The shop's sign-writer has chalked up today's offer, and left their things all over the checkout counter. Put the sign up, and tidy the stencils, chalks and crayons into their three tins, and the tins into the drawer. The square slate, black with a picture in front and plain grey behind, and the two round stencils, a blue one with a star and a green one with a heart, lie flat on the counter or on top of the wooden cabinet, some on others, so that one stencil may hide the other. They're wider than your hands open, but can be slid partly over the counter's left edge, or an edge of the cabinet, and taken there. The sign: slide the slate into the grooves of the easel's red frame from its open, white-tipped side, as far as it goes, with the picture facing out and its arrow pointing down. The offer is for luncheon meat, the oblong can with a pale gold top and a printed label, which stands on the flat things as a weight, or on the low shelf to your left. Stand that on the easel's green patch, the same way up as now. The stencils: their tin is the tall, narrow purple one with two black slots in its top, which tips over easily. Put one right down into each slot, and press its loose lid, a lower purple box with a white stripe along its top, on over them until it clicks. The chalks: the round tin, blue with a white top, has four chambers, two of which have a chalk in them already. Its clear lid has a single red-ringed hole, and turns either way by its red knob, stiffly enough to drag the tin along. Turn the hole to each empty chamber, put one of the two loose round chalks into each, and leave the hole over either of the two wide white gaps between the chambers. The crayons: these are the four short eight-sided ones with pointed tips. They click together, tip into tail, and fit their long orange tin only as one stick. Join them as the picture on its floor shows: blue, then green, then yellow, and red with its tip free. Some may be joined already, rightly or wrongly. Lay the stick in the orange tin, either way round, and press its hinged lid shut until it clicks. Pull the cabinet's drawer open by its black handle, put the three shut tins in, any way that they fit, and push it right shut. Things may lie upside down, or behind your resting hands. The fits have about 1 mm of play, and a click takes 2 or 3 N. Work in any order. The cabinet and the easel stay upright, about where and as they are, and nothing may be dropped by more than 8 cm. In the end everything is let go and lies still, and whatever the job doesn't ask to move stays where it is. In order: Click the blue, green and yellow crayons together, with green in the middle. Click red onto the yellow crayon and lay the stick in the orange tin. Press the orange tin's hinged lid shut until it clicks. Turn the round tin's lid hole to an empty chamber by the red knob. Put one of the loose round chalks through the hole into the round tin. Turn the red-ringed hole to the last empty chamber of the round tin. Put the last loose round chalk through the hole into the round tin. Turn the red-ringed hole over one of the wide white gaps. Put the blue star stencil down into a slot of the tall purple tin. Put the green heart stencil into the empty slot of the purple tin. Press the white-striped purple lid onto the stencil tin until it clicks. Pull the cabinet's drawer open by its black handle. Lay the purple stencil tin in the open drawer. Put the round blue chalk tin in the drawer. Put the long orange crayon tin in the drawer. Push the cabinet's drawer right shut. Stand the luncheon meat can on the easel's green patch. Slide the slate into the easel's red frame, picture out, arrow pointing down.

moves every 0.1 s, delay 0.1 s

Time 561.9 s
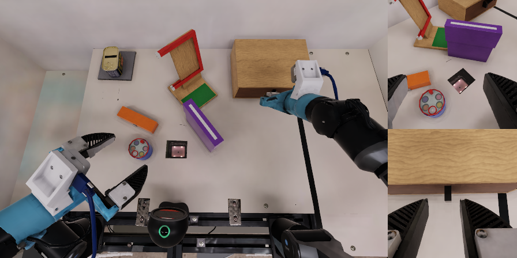C573 R564621316499581559600500501037 L466593267552557563577501436092

hold
hold
hold
hold
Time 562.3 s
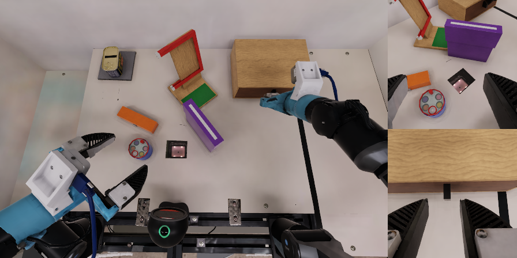C573 R564622316499581558600500501037 L466593267552557563577501436092

hold
R500508505
R501516511
R501522514
R502525515
R501516511
